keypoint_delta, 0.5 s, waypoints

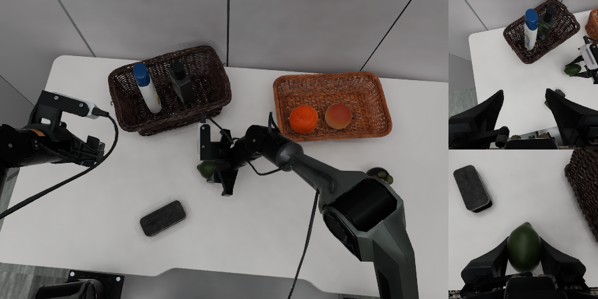R -32 826 255, -50 86 -2, -4 0 100, 49. L -287 619 248, 11 90 41, 96 0 -27, 81. Camera 855, 0 94 35, 100 0 0

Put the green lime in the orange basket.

R510437496498501562510501476 L500500500504500499495500501
